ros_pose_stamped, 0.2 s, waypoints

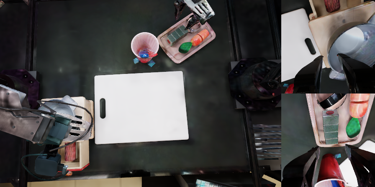R 224 -187 108, -11 13 -99, -84 -55 3, 46. L -119 186 170, 4 13 -99, 20 97 13, 25. Camera -134 -23 712, 17 0 -99, -5 -100 -1
right_pose: {position: {x: 0.2242, y: -0.1866, z: 0.1078}, orientation: {x: -0.876, y: 0.474, z: 0.081, w: 0.029}}
right_gripper: {position: 0.0463}
left_pose: {position: {x: -0.1188, y: 0.1863, z: 0.1698}, orientation: {x: 0.103, y: 0.992, z: 0.066, w: 0.012}}
left_gripper: {position: 0.0252}

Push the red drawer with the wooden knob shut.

right_pose: {position: {x: 0.2240, y: -0.1865, z: 0.1076}, orientation: {x: -0.876, y: 0.474, z: 0.081, w: 0.029}}
right_gripper: {position: 0.0461}
left_pose: {position: {x: -0.1358, y: 0.1841, z: 0.1989}, orientation: {x: 0.094, y: 0.994, z: 0.060, w: 0.018}}
left_gripper: {position: 0.0253}
